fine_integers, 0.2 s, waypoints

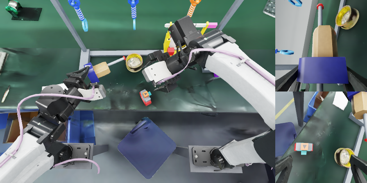R 274 -34 189, -12 65 -75, 83 48 29, 88. L 287 194 171, 87 -34 -35, -44 -21 -87, 60. Camera 55 3 715, 30 2 -95, 2 -100 -2
27402,-3432,18920,-11847,-23083,-7821,8832,28689,19439,17073,-15943,16020,-14298,5998

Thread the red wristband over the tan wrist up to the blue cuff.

26099,-4844,11778,-13754,-23081,-3943,8938,27008,19208,18423,-12988,18342,-15180,1969
